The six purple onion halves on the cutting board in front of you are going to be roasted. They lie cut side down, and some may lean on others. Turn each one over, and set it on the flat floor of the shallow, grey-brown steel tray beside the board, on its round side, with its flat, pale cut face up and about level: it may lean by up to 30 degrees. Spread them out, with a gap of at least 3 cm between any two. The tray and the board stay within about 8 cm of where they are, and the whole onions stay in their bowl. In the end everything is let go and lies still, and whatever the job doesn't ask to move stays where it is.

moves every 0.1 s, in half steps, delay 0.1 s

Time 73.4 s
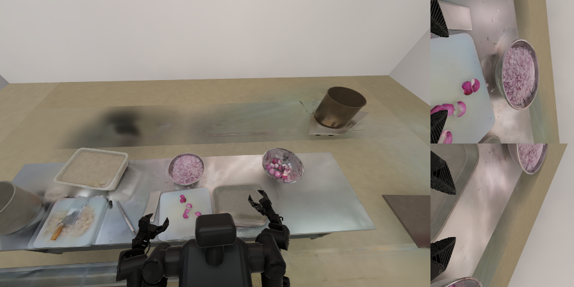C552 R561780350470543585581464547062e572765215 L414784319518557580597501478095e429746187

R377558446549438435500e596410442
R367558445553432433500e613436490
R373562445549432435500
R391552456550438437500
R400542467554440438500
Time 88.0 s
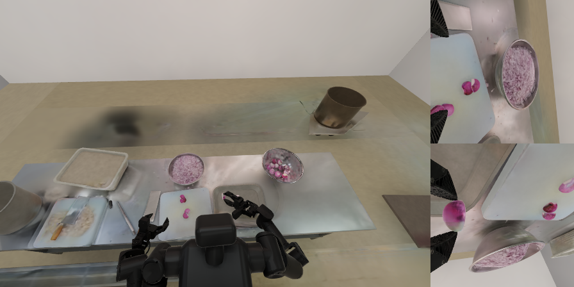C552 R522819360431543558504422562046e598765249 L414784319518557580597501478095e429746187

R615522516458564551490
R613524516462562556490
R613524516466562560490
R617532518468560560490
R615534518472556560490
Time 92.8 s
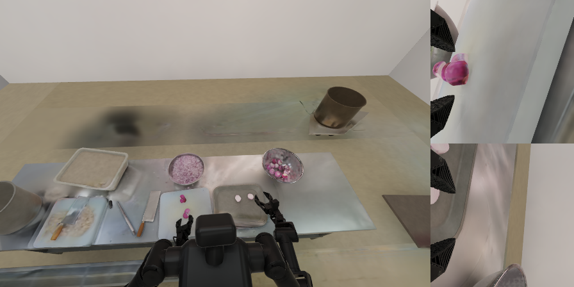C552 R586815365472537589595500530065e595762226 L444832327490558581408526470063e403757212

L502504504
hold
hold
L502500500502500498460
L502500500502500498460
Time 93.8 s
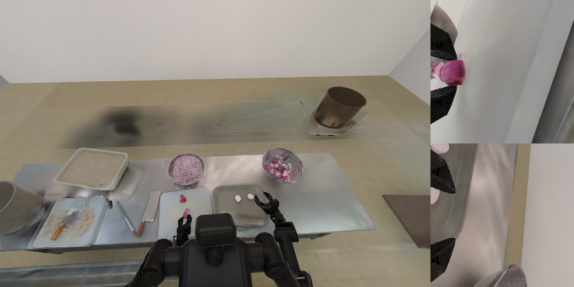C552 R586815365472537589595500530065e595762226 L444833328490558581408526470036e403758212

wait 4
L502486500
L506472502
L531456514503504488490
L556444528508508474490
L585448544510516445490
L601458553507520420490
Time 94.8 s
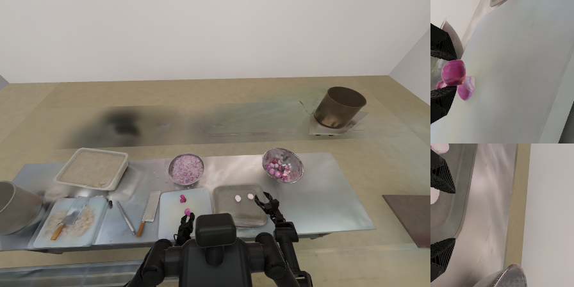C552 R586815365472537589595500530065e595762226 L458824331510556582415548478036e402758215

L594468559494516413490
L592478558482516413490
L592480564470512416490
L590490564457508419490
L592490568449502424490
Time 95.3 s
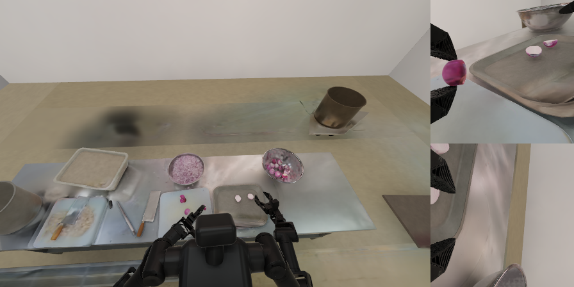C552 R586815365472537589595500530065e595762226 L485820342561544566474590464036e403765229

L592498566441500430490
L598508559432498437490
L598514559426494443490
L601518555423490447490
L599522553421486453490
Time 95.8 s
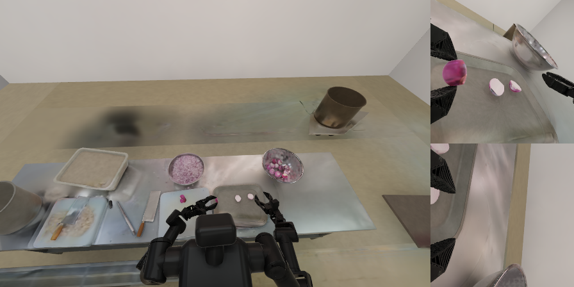C552 R586815365472537589595500530065e595762226 L510823355582536543522550416036e421777251

L589530546430486461490
L579530543440486468490e559500572
L556540534461490481490e529492568
L542544527482496495490
L525538514492498499490
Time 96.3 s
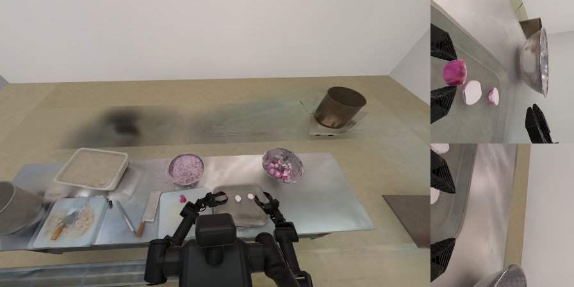C552 R586815365472537589595500530065e595762226 L527833363587534536538501407036e436779265

L509524511
L501510508e487494521
L500502506e483494517
hold
hold
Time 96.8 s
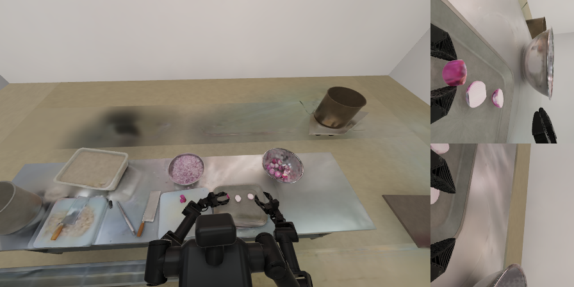C552 R586815365472537589595500530065e595762226 L529836364587535536538500407036e438778270

L498498504
L498498504
hold
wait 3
L500498500500500500531
L500498500500500500531
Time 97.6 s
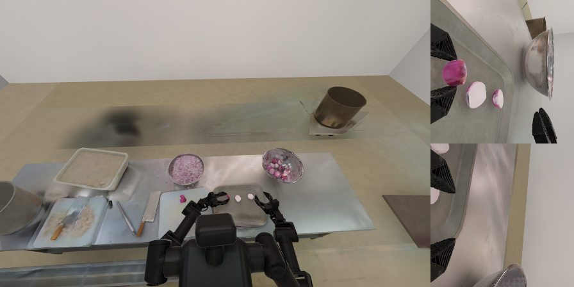C552 R586815365472537589595500530065e595762226 L529836364587535536538501408038e436778270

L494486498500500498528
L488476495500500500514e460496497
L459454479504500502505e424496475
L434440463510502507500
L411444450537504523500
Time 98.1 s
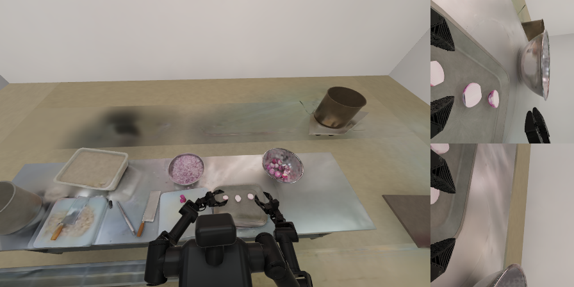C552 R586815365472537589595500530065e595762226 L521827362586535537538504408066e424776265

L397458447563504540500
L400472441571506553500
L410482438570510559500
L414486440566512563500
L414492442562514568500
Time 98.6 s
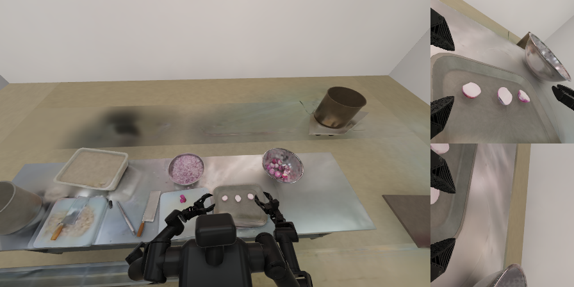C552 R586815365472537589595500530065e595762226 L495819351569543559514572432066e399766249

L418494444557516572500
L419498446555518576500e447444458
L421502449547520579500e456448465
L417510446538518583500
L417510450534522587500
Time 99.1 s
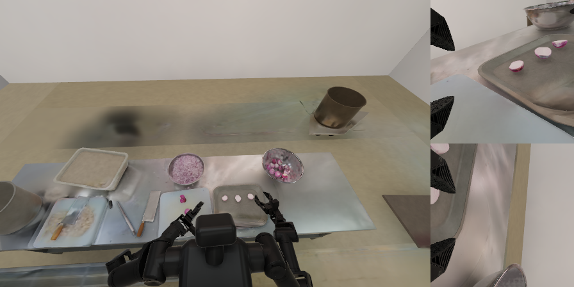C552 R586815365472537589595500530065e595762226 L472817342544550574446581477066e384752241

L417516448528524590500
L415518456522526590500
L417520458516528589500
L426520471511526579500
L437520480506522567500
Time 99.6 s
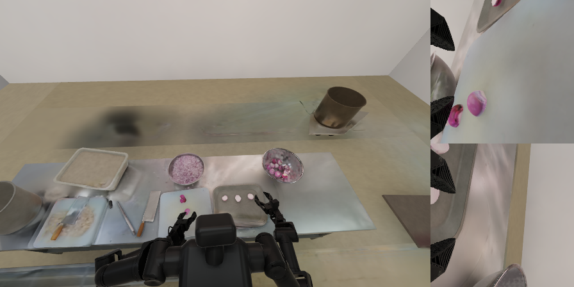C552 R586815365472537589595500530065e595762226 L451822331518561577402518509066e376740242

L458518493503512538500
L476518502501504516500
L488514503
L496504502
hold
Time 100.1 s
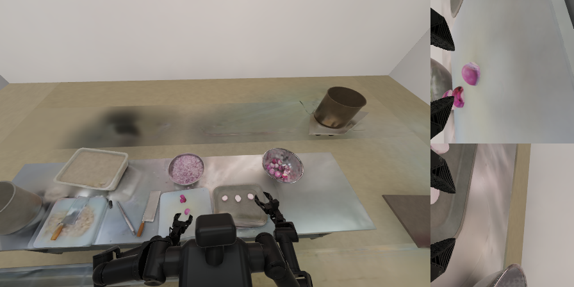C552 R586815365472537589595500530065e595762226 L445826330512563577401500515066e375739244

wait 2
L501512510
L503526518
L504536526
L504540528
L504532524
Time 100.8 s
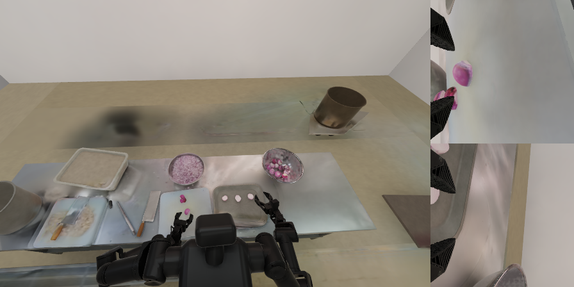C552 R586815365472537589595500530065e595762226 L446832334511563577401499515066e377743244

L505522518
L503510510
L502504504
hold
hold
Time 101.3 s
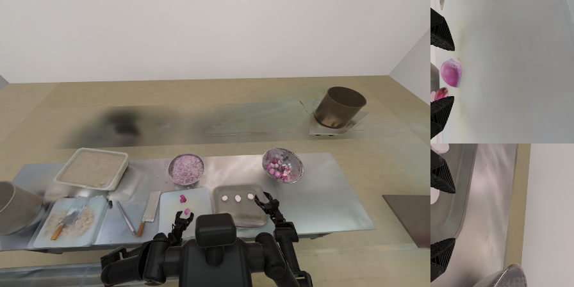C552 R586815365472537589595500530065e595762226 L446835337511563577401499515066e380747244

L504498500
L504498500
hold
L502500500500500498460
L502500500500500498460
L500500500500498500460
L500500500500498500460
L498500500500498500460
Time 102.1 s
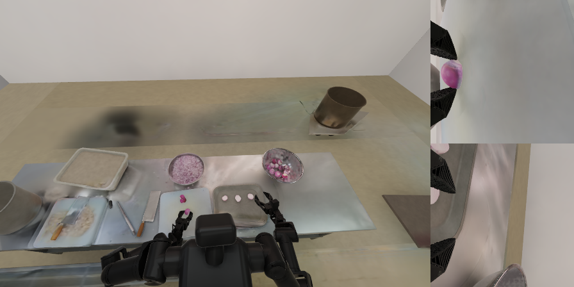C552 R586815365472537589595500530065e595762226 L447835337512563577401500515041e380747244

L496500500500500500460
L496500500500500500460
L502488498
L506474498
L538454503503498490490
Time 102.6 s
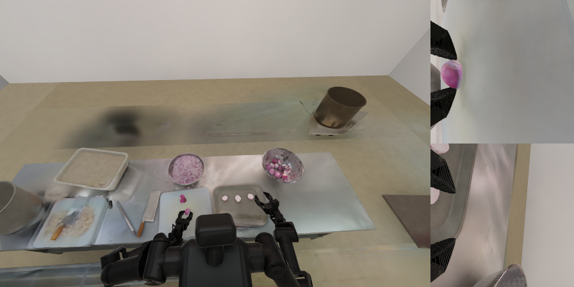C552 R586815365472537589595500530065e595762226 L447833336512563577401501515041e380747244

L568444505503498478490
L606448503500498446490
L624458502495498420490
L626474501484496411490
L620486500474496412490
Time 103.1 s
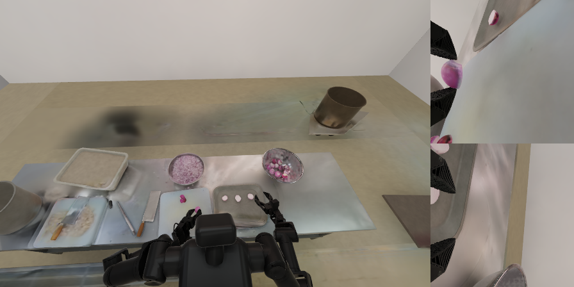C552 R586815365472537589595500530065e595762226 L474822336541553574415551510041e384752242

L618486506464494413490
L616488510458494417490e556556500
L615486514449492420490e564560508
L611492514441490424490
L611494516436490432490
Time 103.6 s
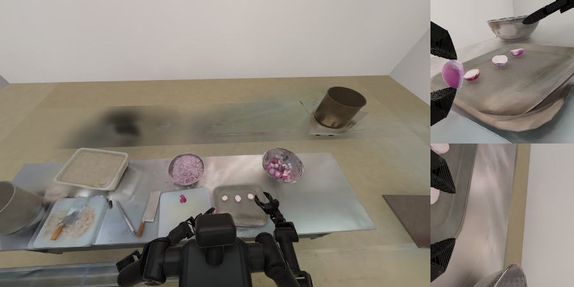C552 R586815365472537589595500530065e595762226 L505822335572540556473591469041e399766243

L609498515432488435490
L609506513426486441490
L610514509421486447490
L612518510421484451490
L608524509421482455490
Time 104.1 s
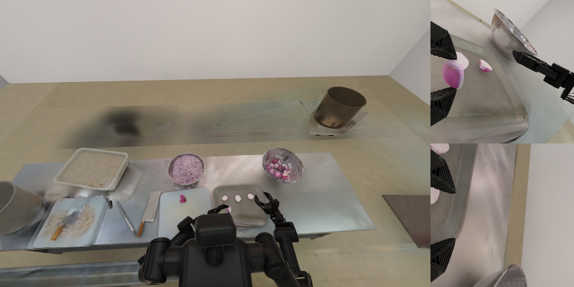C552 R586815365472537589595500530065e595762226 L533824336585532541523549416041e421777248

L598530507430484463490
L586534506440486470490
L564540506461490483490
L550544507480494493490e533500544
L526536508494496498490e505498548
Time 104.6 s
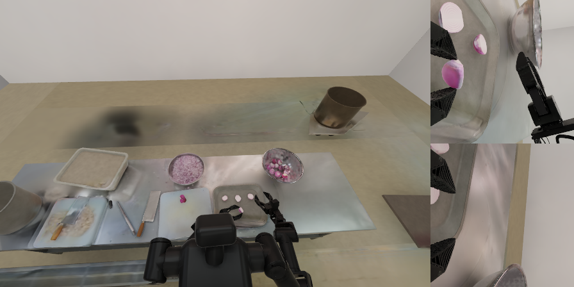C552 R586815365472537589595500530065e595762226 L554833336588529537539500408041e441781252

L510528505
L500516504
L500506506
L502496506
L500496506
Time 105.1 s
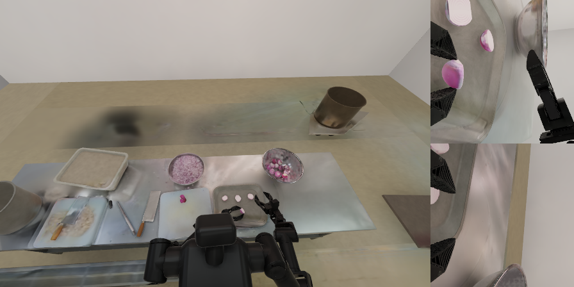C552 R586815365472537589595500530065e595762226 L555837336588530537538501408041e442781257

L500498506
L500498506
hold
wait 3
L500498500500500500520
L500496500500500500520
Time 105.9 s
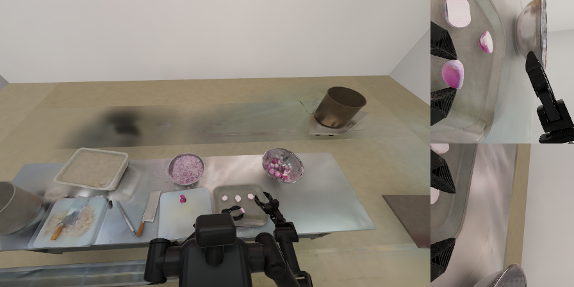C552 R586815365472537589595500530065e595762226 L555837337588529537539501408041e441781257

L494484500500500500518
L486474497498500500509e459498509
L448456500500502504500e419494507
L415442506503508510500
L393442515511524543500
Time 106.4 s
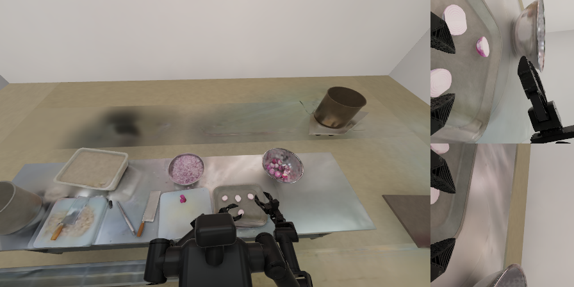C552 R586815365472537589595500530065e595762226 L546828338588532536538502407059e430778262

L383456516517540575500
L386446528524548586500
L394450529524548588500
L394466523522548590500
L392470527522550590500
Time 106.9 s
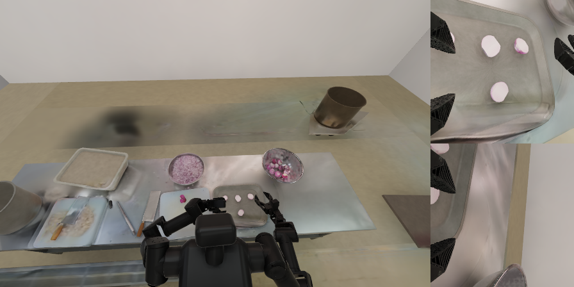C552 R586815365472537589595500530065e595762226 L517822341552584516488526404059e415762287

L384476530522550592500
L379478534524548592500
L369482535522546590500e542378593
L361486537520544590500e543390569
L353490536518540583500
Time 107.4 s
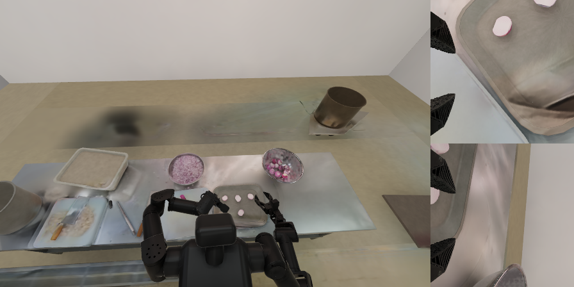C552 R586815365472537589595500530065e595762226 L486818347484596525434508425059e420734315

L347490538519538579500
L337496537513532569500
L337502537510526559500
L353508532507516539500
L374516526504508524500e468476496
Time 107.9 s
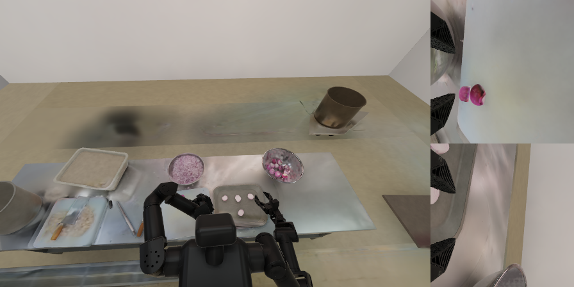C552 R586815365472537589595500530065e595762226 L449818356448572545420475446059e422720321

L421520519503504512500e482488497
L453516515502500506500
L480510507
L490506499
L498504498
